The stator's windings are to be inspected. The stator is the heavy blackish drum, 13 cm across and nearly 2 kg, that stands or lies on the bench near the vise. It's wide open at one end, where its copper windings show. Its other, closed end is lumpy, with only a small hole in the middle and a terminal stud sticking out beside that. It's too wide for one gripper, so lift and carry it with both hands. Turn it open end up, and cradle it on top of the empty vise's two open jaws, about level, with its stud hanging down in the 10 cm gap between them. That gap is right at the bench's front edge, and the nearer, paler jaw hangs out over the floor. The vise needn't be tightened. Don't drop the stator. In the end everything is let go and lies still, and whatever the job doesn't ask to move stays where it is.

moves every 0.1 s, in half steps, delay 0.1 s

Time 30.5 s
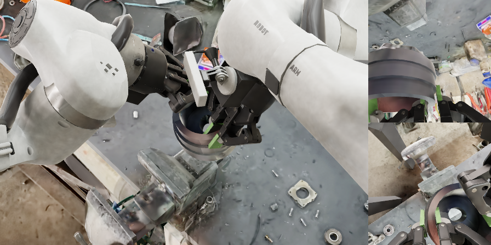C558 R512669346459589482465502594018e557574244 L508668373567571523465503594018e420575263

R455474466496490500490 L440478467495488498490
R455476466496488500490 L442482466495488498490
R455482466494488501490 L440488467495488498490
R455486466495490503490 L440492467496488500490
R453494467495492503490 L440498467496490500490
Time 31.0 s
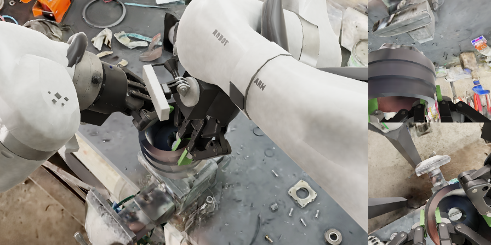C558 R499666337461588473456508590018e555574243 L493667363564573525456508590018e407572252

R453500467497494504490 L443502467497492499490
R472498482 L465498483
R478502486 L473500489
R481502487 L478500491
R474506482 L470506483
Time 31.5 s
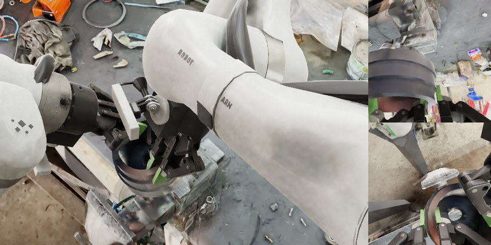C558 R489669330462587470452509587018e554574243 L482670356562574526453510588018e400572245

R482500491 L480498494
R492498497 L488496499
R495498498 L491496500
R490502494 L488500497
R491500495 L488498499
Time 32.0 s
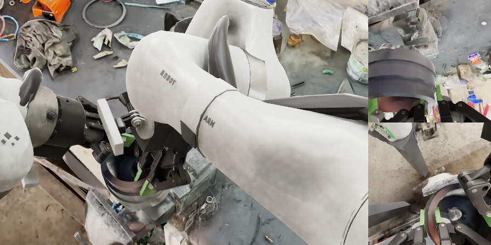C558 R485672327461587470452509587018e553574242 L477674353562574526453510588018e397572243

R496496500 L492494502
R496496500 L495496503
R496498500 L492498502
R493500499 L492500502
R496496502 L495494503
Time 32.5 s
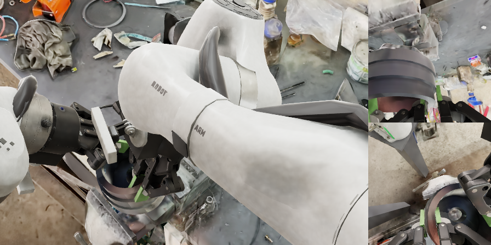C558 R483674325462587470453509588018e553574242 L475676351562574526453510588018e396573242

R502490504 L498490505
R503488505 L499486507
R503488505 L501486506
R503488505 L501486506
R503488505 L501486506
R503488505 L501486506
R504492503 L500490504
